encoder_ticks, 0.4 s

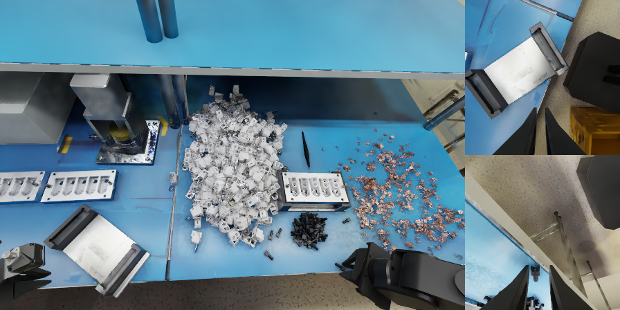R joints -70 56 109 -72 115 -29 -34, 432 -375 14, 12 18 -98, -82 57 0, 22. L joints 56 -47 -65 88 67 -34 -68, 452 205 133, 11 -32 -94, -94 -34 0, 9. Camera 432 -68 553, 50 -10 -86, -7 -99 8
1248,2690,3289,1230,3353,1714,1658,22,2684,1511,1308,3050,2805,1664,1276,9

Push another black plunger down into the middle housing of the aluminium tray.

1249,2688,3289,1234,3354,1717,1661,22,2684,1511,1308,3050,2805,1664,1276,9
